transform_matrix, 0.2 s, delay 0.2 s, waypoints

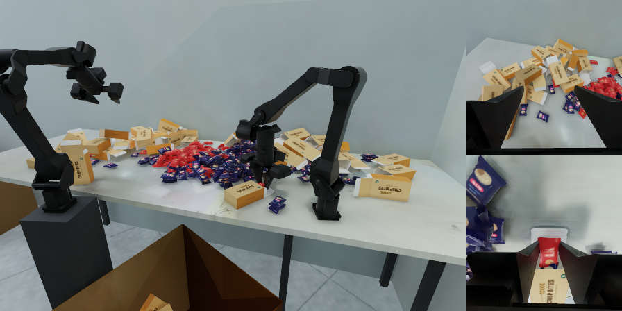R 131 -227 27, -2 -1 -100, -76 -64 2, 27. L 350 399 271, 74 -1 -67, 0 -100 2, 86. Camera -599 -159 405, 94 4 -35, 5 -100 0
right matrix: 0.644 -0.765 -0.018 0.131 -0.765 -0.644 -0.005 -0.227 -0.008 0.017 -1.000 0.027; gripper: 0.027
left matrix: 0.669 0.002 0.743 0.350 0.012 -1.000 -0.009 0.399 0.743 0.015 -0.669 0.271; gripper: 0.086

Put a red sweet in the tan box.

right matrix: 0.645 -0.764 -0.025 0.121 -0.765 -0.644 -0.010 -0.216 -0.008 0.026 -1.000 0.027; gripper: 0.022
left matrix: 0.669 0.000 0.743 0.350 0.011 -1.000 -0.011 0.398 0.743 0.016 -0.669 0.271
